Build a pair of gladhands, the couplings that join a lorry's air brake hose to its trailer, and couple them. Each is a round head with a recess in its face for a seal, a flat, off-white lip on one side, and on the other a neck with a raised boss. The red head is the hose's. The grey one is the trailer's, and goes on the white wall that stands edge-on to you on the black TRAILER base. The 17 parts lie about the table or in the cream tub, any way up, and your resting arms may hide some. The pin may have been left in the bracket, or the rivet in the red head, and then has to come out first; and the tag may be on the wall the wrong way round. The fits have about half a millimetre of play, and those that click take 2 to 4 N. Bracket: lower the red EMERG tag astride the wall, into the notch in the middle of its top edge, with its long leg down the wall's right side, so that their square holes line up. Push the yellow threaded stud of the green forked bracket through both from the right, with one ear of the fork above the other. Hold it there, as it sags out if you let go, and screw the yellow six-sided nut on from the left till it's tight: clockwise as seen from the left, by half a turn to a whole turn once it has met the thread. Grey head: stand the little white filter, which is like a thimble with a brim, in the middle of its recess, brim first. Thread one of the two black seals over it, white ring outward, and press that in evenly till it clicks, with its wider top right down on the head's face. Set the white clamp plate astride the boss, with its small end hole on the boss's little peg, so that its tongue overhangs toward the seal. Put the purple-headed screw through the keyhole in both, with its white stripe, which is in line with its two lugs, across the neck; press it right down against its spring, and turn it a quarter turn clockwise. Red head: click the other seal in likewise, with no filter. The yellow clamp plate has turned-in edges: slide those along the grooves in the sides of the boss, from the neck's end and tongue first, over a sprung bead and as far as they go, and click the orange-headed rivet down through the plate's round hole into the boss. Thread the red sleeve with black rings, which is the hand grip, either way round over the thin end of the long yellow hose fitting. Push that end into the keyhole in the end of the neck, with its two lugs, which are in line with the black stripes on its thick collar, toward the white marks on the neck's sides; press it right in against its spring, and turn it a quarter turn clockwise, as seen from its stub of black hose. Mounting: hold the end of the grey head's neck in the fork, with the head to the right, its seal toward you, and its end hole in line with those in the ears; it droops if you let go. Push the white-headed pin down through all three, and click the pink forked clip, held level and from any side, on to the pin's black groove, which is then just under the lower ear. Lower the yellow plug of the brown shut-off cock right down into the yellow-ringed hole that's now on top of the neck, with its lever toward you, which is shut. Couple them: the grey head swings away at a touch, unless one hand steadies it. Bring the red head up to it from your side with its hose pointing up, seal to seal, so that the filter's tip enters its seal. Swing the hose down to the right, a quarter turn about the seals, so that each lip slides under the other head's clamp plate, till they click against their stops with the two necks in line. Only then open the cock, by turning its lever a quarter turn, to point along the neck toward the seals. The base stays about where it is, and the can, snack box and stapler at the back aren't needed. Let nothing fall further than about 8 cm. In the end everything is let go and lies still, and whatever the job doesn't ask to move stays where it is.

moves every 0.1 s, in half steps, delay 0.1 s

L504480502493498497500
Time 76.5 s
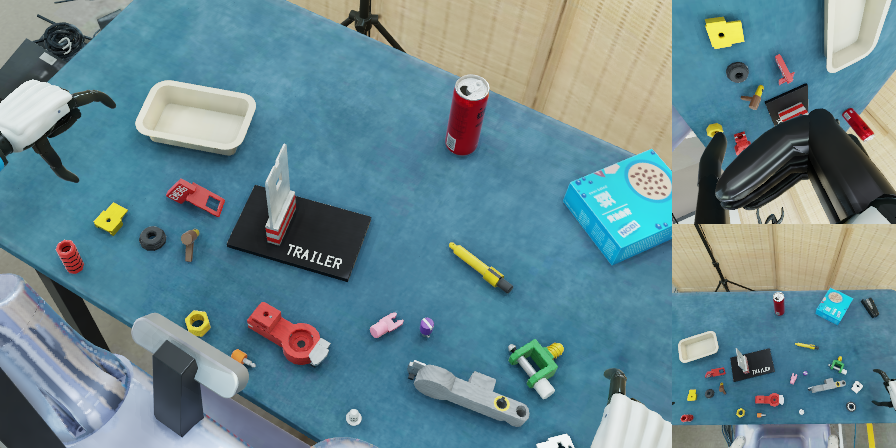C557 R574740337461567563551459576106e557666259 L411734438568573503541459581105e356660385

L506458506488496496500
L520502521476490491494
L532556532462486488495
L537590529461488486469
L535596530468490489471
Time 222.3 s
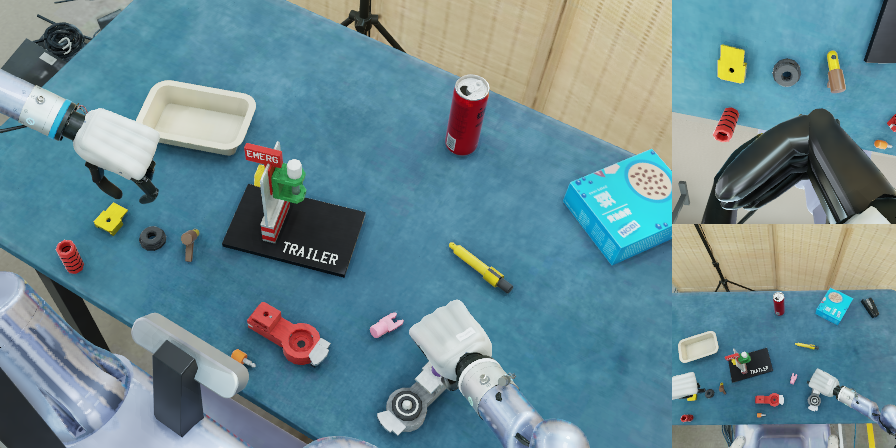C557 R535769367479597489451499587021e555689271 L423752427493595468597498474029e382667405

R500498500500500500487e495506496
R500498500500500500487e495508496
R499498503502498499487
hold
hold
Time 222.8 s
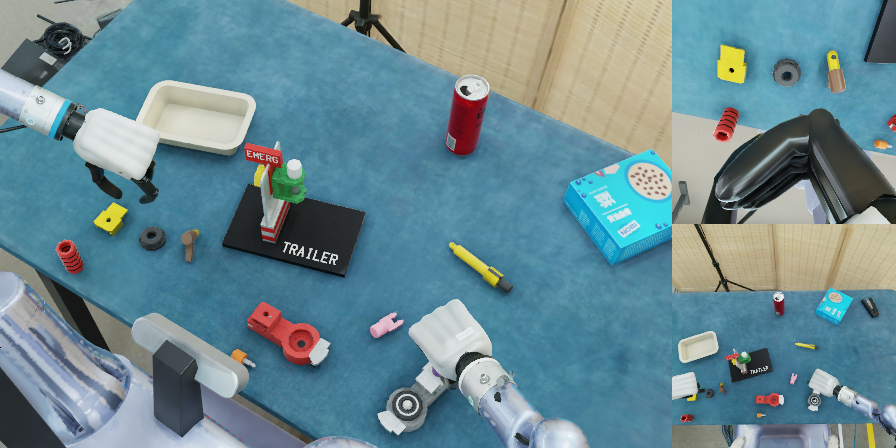C557 R535769367479597489450499587018e555690271 L423752427493595468597498474029e382667405

hold
hold
hold
hold
R502504496
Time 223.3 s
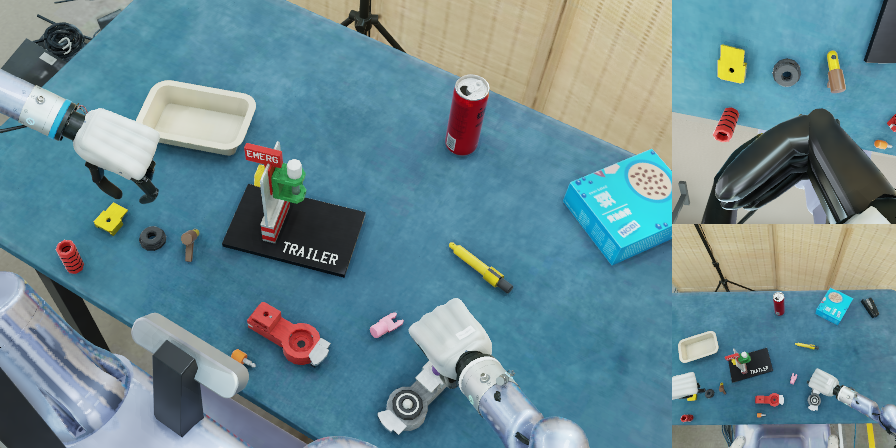C557 R535769367479597489450499587018e555690271 L423752427493595468597498474029e382667405

R501506494
R501504497499522498490
R499502498499542498490
R500502496500550500490
R502502496498550501490
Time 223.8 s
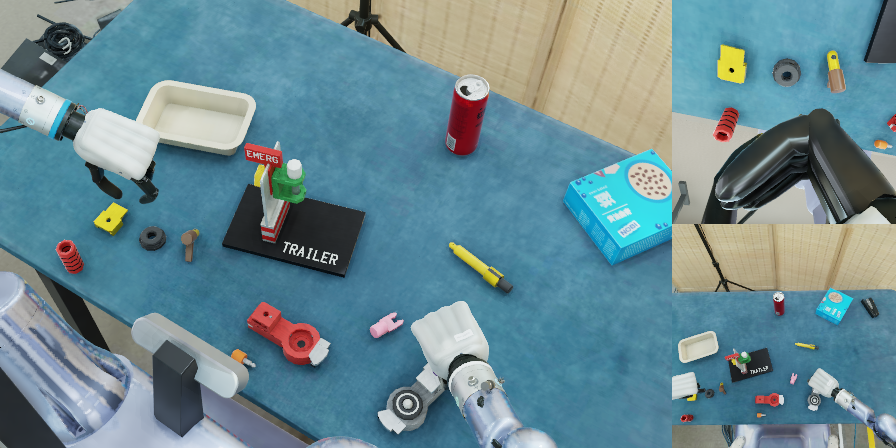C557 R535769367478597494468499595017e552692268 L423752427493595468597498474029e382667405

R501502497498550501490
R499502498500550500490
R498502497500550500490
R496502498498550501490e448564523
R496502498498530501490e473536521
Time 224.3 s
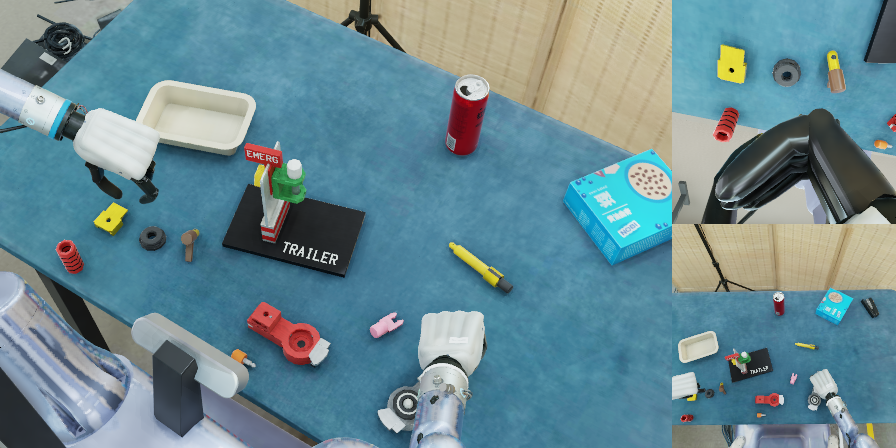C557 R536769367477597504513499599017e543704266 L423752426493595468597498474029e382667405

R494502499500508500490
R496502500
hold
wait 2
R497500499500500500514
R497500499500500500506
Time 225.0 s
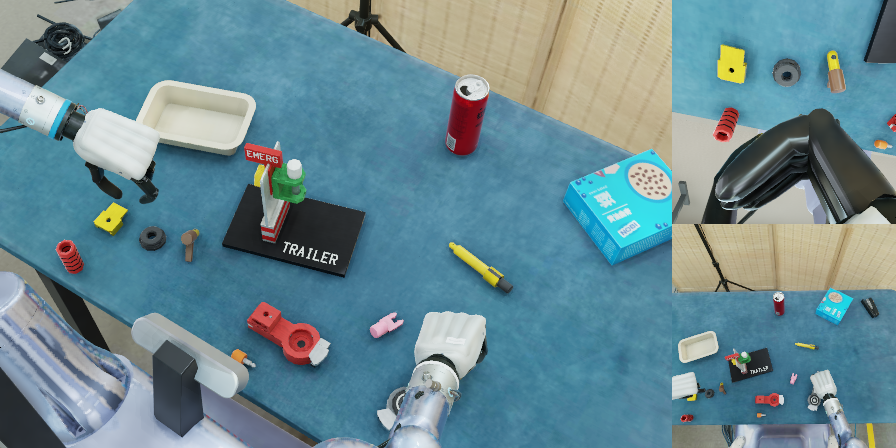C557 R535769367478597506521499598017e540708268 L423752426493595468597498474029e382667405

R500498500498500501520
R500496500498500501519
R503494501500500500511
R506494501502500499505
R504496502
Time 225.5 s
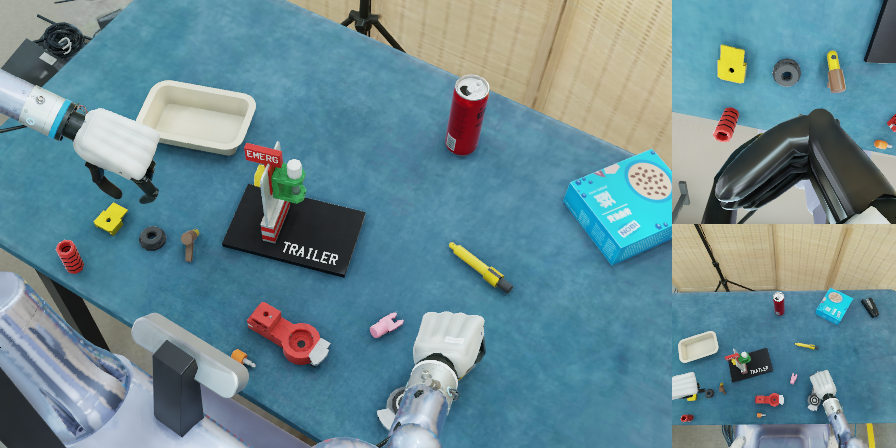C557 R535769366476597505521500598029e540707269 L423752426493595468597498474029e382667405

R504496500
R504496500
R504498500
hold
hold
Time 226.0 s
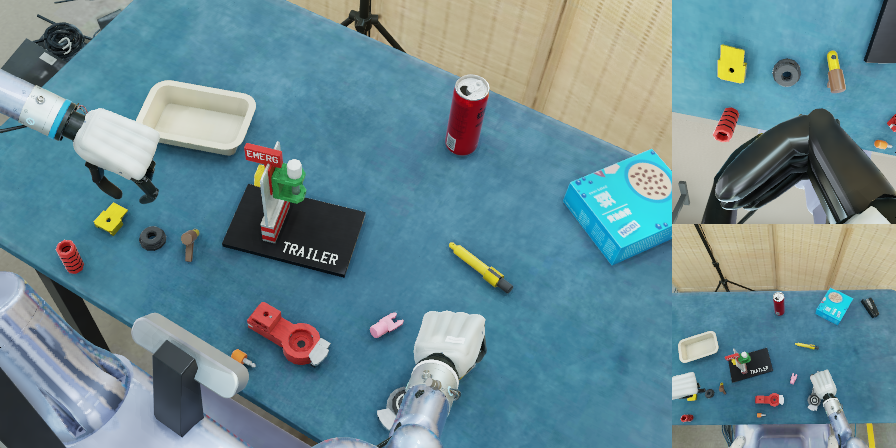C557 R535769367477597505521500598029e541707269 L423752426493595468597498474029e382666405

hold
R502472499 L513476499
R504444500 L525452499
R502436499503488489500 L557440500520500509500
R497444495505476478500 L582442499537500517500
R490470492507466470506 L597444494544500522500
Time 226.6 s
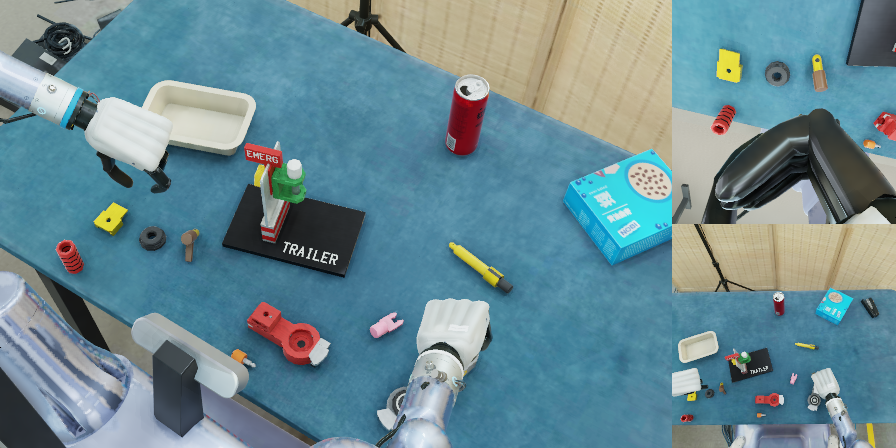C557 R536758366482598506516497599029e545703268 L431743427489597477596505474029e383651405

R488492488508460467506e505472459 L597454494549500522500
R486510485507458465508e493478455 L597462494550496516500
R486516485507458463507 L599462493550496512500
R483522484507458463508 L599466493546488507500
R483524484507460463507 L599470489542482500500e405766525
